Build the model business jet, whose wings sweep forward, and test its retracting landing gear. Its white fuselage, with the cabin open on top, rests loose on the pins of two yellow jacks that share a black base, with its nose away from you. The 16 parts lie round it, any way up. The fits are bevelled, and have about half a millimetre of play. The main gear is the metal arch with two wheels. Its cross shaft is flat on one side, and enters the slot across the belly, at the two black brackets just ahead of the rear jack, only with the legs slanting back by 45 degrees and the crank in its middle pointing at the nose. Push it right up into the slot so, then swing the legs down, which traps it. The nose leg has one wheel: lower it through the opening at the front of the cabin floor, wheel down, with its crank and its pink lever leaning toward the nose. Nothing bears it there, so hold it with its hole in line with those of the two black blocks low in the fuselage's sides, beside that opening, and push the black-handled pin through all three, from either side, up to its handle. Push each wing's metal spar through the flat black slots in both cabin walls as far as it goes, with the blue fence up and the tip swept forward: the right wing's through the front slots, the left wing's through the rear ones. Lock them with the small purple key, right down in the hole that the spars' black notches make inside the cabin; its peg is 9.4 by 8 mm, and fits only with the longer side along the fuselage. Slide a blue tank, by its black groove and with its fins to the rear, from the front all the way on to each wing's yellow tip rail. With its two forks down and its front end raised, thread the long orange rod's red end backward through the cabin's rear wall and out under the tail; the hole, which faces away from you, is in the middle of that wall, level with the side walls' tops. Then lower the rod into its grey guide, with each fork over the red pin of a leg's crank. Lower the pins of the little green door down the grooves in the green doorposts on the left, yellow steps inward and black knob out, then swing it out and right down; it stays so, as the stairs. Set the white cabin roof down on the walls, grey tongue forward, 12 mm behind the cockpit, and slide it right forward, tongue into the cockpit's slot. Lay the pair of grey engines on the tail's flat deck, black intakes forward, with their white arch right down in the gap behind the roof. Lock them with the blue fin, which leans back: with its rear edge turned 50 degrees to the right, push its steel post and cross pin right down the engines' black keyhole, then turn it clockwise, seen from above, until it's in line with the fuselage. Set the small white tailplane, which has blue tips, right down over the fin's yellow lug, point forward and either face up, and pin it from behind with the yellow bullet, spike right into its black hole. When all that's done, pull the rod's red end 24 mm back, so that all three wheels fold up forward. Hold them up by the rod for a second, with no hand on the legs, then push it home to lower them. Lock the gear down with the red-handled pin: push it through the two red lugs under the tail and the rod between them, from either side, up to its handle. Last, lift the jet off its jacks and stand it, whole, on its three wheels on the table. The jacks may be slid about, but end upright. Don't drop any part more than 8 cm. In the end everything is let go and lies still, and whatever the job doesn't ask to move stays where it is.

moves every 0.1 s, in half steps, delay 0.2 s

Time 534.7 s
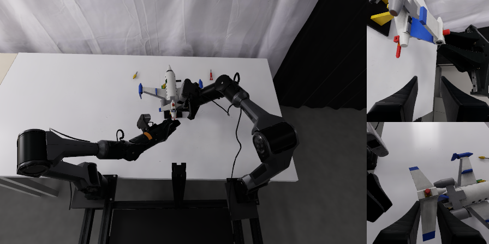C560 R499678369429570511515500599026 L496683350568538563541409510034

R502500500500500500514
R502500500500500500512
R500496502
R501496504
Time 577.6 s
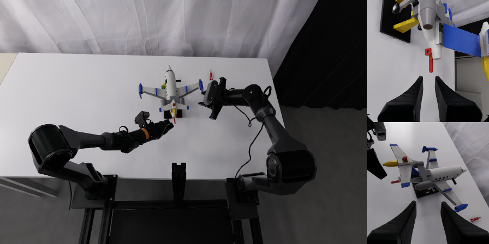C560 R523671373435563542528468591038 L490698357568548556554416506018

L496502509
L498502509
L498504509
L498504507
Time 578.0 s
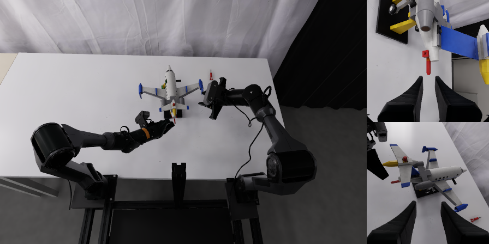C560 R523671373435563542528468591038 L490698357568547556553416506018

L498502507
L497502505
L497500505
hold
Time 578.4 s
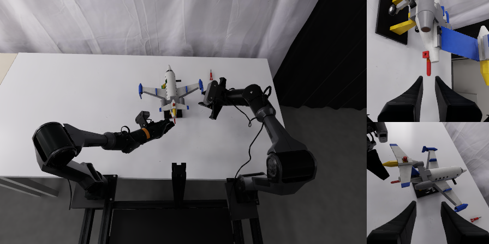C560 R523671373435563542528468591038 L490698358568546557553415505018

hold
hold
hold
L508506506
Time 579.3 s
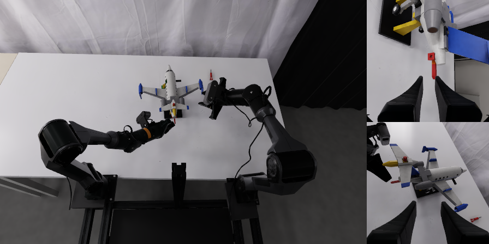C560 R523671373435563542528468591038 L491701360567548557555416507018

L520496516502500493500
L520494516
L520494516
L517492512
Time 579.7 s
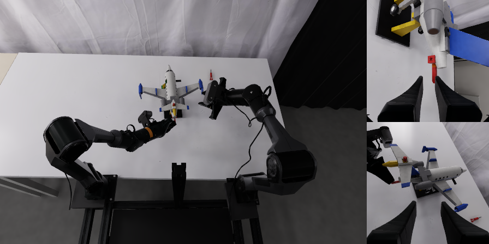C560 R523671373435563542528468591038 L492702361567547557554416506018

L513492511
L510494508
L508492508
L508492508
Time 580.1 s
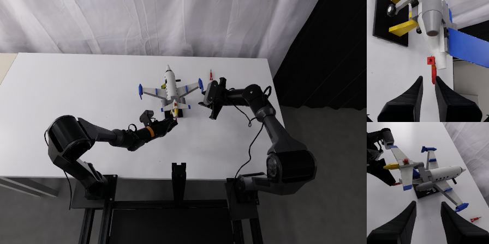C560 R523671373435563542528468591038 L493702362568546557553415505018

L508494508
L508494506
L503496503
L500496502
hold
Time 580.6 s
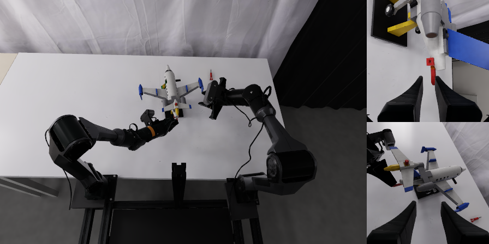C560 R523671373435563542528468591038 L494702362568546557552415505018

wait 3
L507496502500500498500
L512494505499498496500
L515496505497498495500
L512504497
L504508493
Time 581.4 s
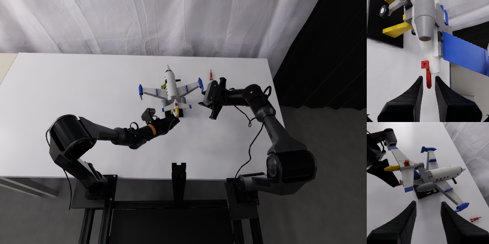C560 R523671373435563542528468591038 L496700364569543558549413506018

L502510491
L500510490
L500510490
L500510490
L500510490
L500508492
L499506494
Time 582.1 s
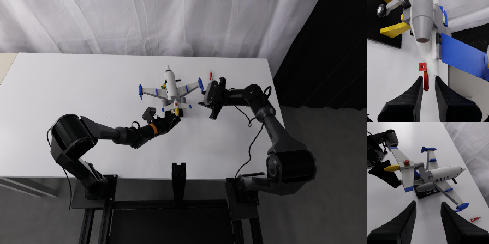C560 R523671373435563542528468591038 L497700365569543558549413507018

L497506495
L497506497
L497506497
L498504499
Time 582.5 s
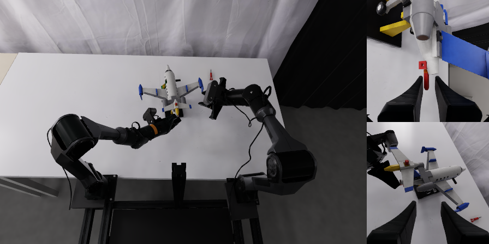C560 R523671373435563542528468591038 L497700364569544558549413507018

hold
hold
L500500500500500500481
L500500500500498500481
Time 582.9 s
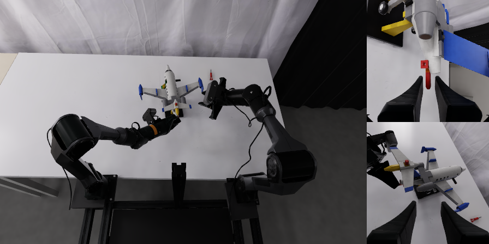C560 R523671373435563542528468591038 L497700364569544558549413507013

L500500500500498500493
L500500500500500500493
L500500500502500500493
hold
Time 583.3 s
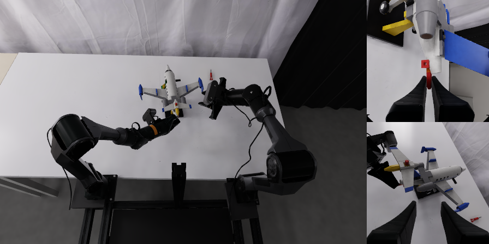C560 R523671373435563542528468591038 L497701364569544558549413508007

hold
hold
hold
L501498496
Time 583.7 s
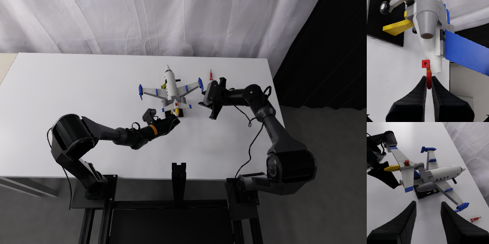C560 R523671373435563542528468591038 L497701364568544558549413508007

L502498491
L503498487
L503498485
L502498483
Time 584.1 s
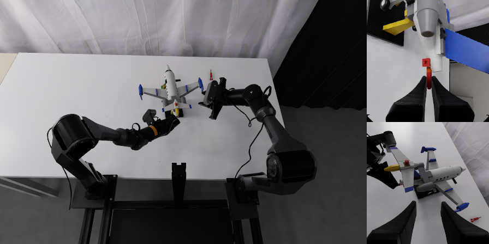C560 R523671373435563542528468591038 L497701363568544558549413508007

L502498481
L501498479
L501498477
L500498475
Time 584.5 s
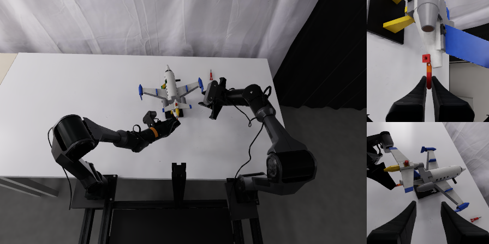C560 R523671373435563542528468591038 L497701361568544559549413508008

L501496477
L500498482
L499498488
L500496492
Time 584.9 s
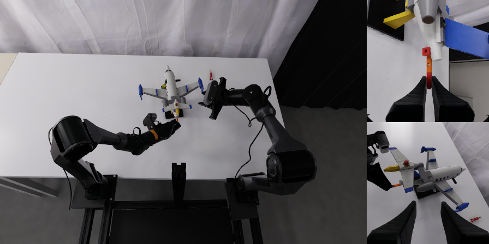C560 R523671373435563542528468591038 L498701358568544559549413508008

L500498492
L500498492
L498496492
L499498494
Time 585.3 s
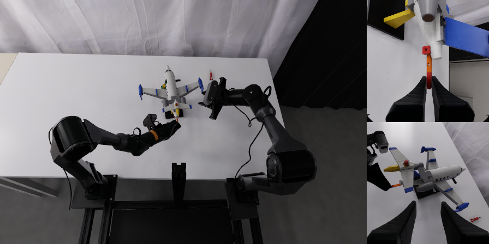C560 R523671373435563542528468591038 L498701358568544559549413508008

L499498496
hold
hold
hold
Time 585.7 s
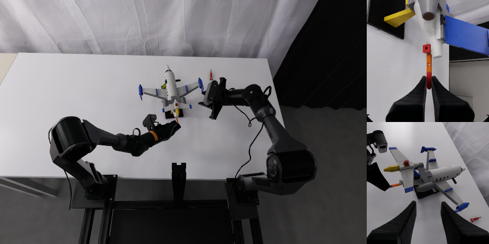C560 R523671373435563542528468591038 L497701358568544559549413508008

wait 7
L499500504
L500500510
L499500515
L498500519
L501500520
L501500522
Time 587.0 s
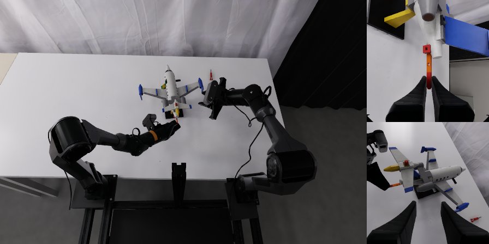C560 R523671373435563542528468591038 L497701358569544558549413507008

L502500524
L501500529
L501500531
L503500530
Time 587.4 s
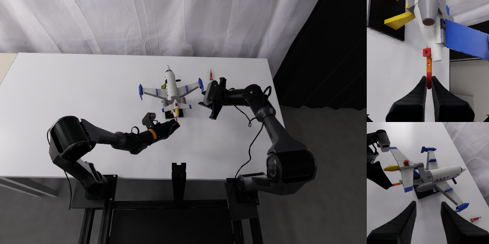C560 R523671373435563542528468591038 L496701360569544557550413507008

L504500526
L503500522
L504500518
L504500516
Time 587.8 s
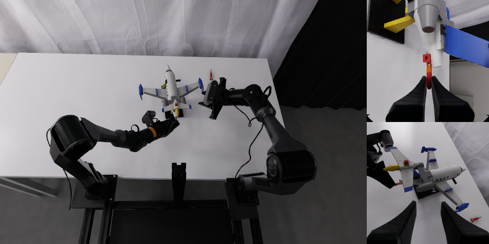C560 R523671373435563542528468591038 L496701361569544557550413507008

L504500516
L504500516
L505500513
L504502507
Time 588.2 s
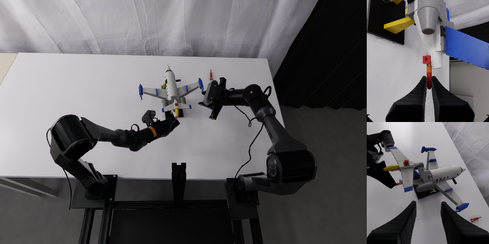C560 R523671373435563542528468591038 L496701363569544558549413507008

L501502504
hold
hold
hold
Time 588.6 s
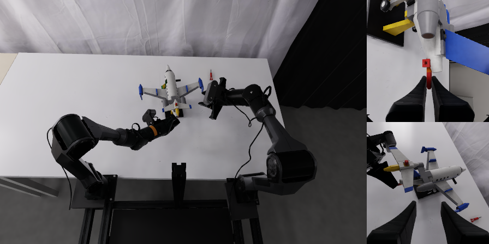C560 R523671373435563542528468591038 L497701363569544558549413507008

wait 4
L500498500
L498496500
L498496500
hold
hold
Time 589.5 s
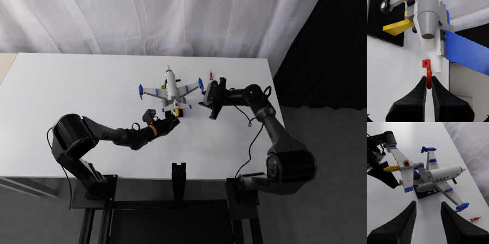C560 R523671373435563542528468591038 L497701364569544558549413508008

hold
hold
hold
hold
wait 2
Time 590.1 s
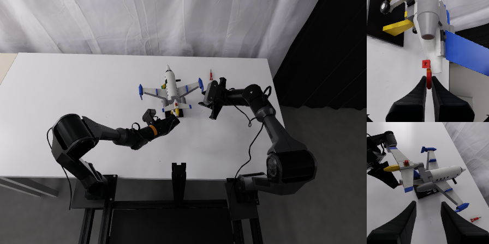C560 R523671373435563542528468591038 L497701364569544558549413508008

hold
L498498500500500500514
L498500500500500500514
L500500500500500500511
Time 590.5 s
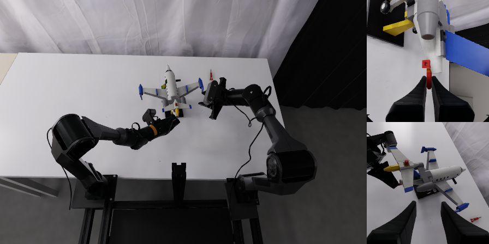C560 R523671373435563542528468591038 L497701364568544558549413508010

hold
hold
hold
hold
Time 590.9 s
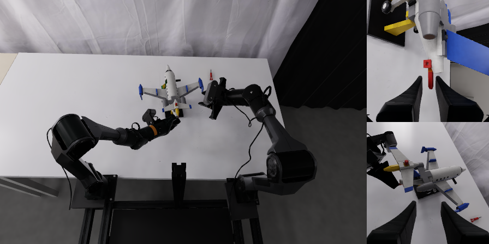C560 R523671373435563542528468591038 L496701363568545558550414508020

L490488492
L482478484
L474476476
L468482471
L476494479
L487502487
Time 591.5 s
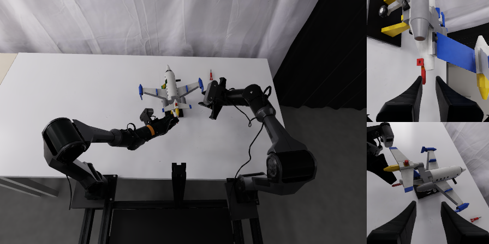C560 R523671373435563542528468591038 L493695361569542558548412507020

L494508493
L494510493
L497510495
L497510495
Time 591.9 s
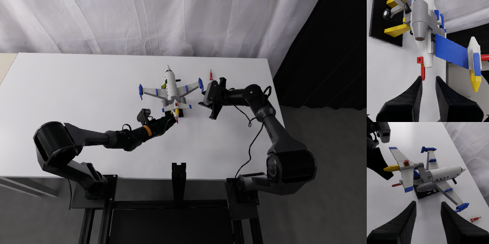C560 R523671373435563542528468591038 L492695360569543558548413507020

L497506495
L499504496
L500502498
hold
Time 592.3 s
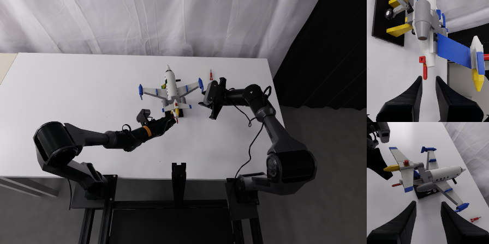C560 R523671373435563542528468591038 L492696360568544558549413508020

hold
R507508521493510498500
R515516544485520495500
R522522567478530495500
R527526580475536492500
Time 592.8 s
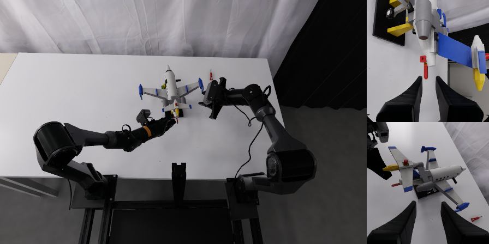C560 R523672376436565542531471591038 L492696360568544558549413508020

R521520561482528494500
R521520563484528494496
R523520569486530493500
R518516559488528495500
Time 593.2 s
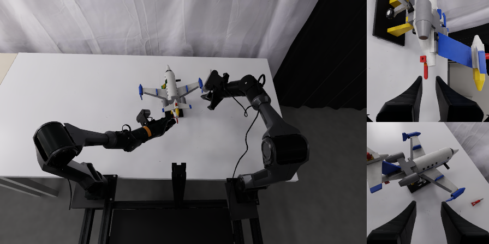C560 R528677388447573544547482587036 L492696360568544558549413508020

R522518565490530494500
R523520571490532494500
R520516565493530496500
R523518569493532496495
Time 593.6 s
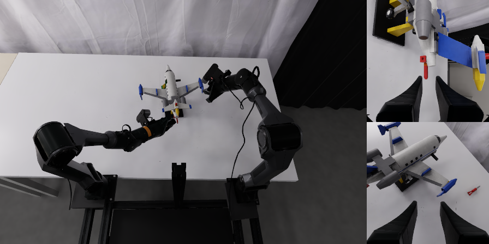C560 R531680396456577545559487580035 L492696360568544558549413508020

R524520574495534495495
R520516567497532497500
R521518571500534498500
R520518575500536498500
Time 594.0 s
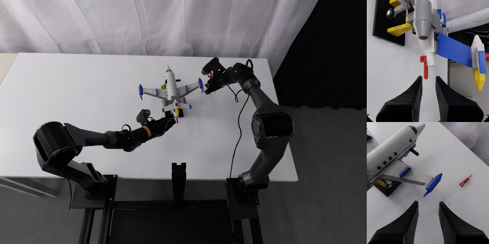C560 R535685407466581548572490568031 L492696360568544558549413508020

R519514570501532498500
R520514573504532499500
R521516577506534499500
R517512572506532501500
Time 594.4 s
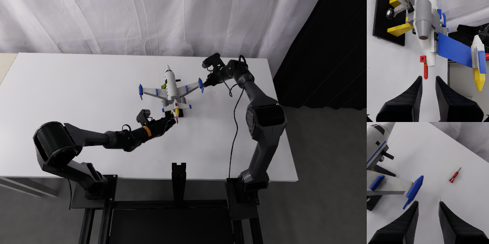C560 R538690417476582551583490554031 L492696360568544558549413508020

R518514574508534500495
R517516578509534502495
R513512571511530503500
R513514573514532505500
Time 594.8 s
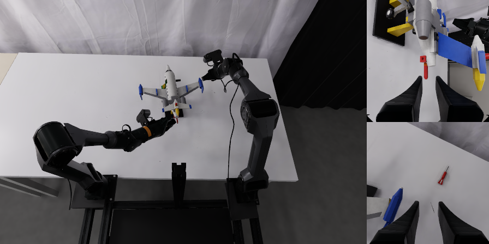C560 R541695429486582556592491537027 L492696360568544558549413508020

R512514577515534505500
R510508568515528505500
R509514570516528506500
R508518574519530510500
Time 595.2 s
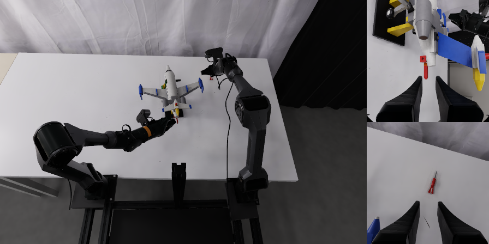C560 R544701440496579561598492517027 L492696360568544558549413508020

R505512565518526508500
R502526551516520506500
R498532542515514505500
R497534538515512503500
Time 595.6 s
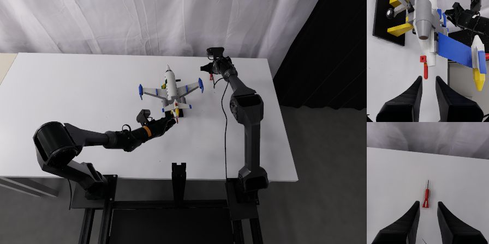C560 R546707449502575566600496501027 L492696360568544558549413508020

R495530532513510503500
R494516526511506502500
R492508518511500502500
R489502515508498500500
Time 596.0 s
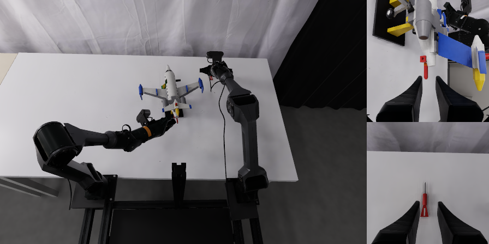C560 R547716452506573568600497495027 L492696360568544558549413508020

R491502513508498500500
R490506509506498499500
R490506509506498499500
R489506507506496499500
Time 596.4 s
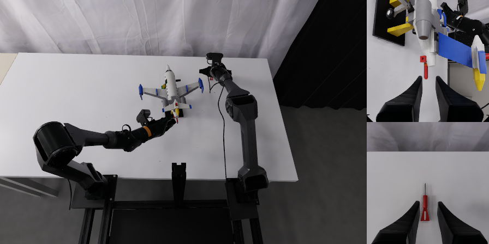C560 R547718453506572569600498494027 L492696360568544558549413508020

R491508506504496501500
R491504504
R491500504
R490496502
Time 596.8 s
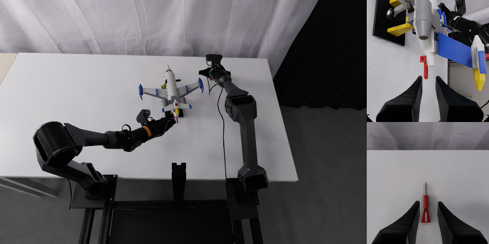C560 R546720454505572569600498495027 L492696360568544558549413508020

R491492504
R491492504
R491492504
R493492504
R495494503
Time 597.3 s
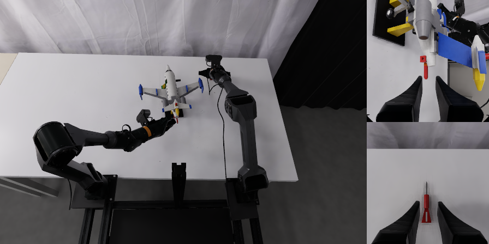C560 R546720454505572570600498495027 L492696360568544558549413508020

R496494501
R498496500
hold
hold
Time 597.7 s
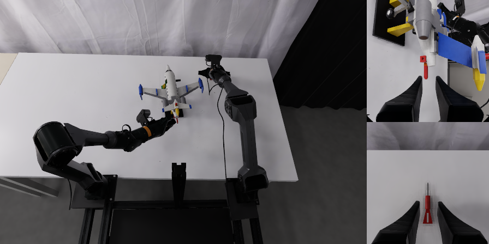C560 R545720454504571570600498496027 L492696360568544558549413508020

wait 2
R502510508
R503522514
R502528518
R501524512
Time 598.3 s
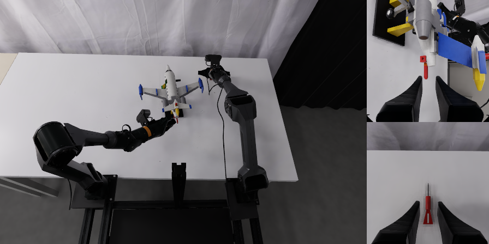C560 R545721455504571570600498496027 L492696360568544558549413508020

R502520510
R503514512
R503514514
R505516511
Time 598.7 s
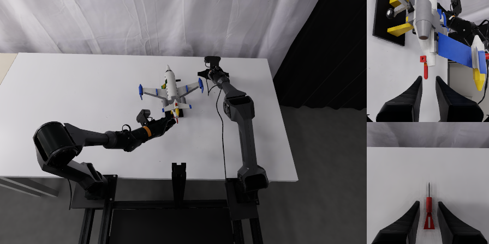C560 R545725457504571570600498496027 L492696360568544558549413508020

R507520511
R507520511
R506514509
R507508504
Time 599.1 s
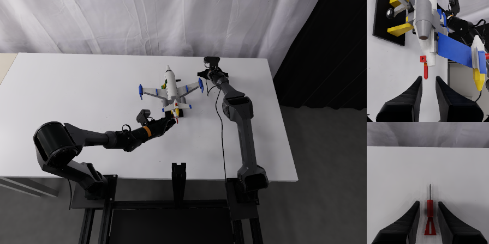C560 R545727458504571571600498497027 L492696360568544558549413508020

R507504502
R507502502
R507502502
R507502502
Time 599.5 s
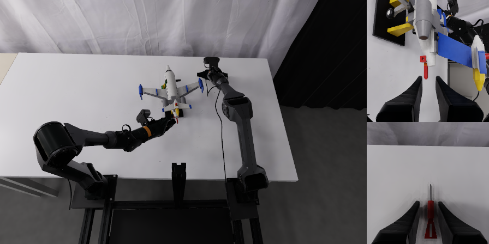C560 R544727458504571571600498497027 L492696360568544558549413508020

R506504501
R504504499
R502502500
hold
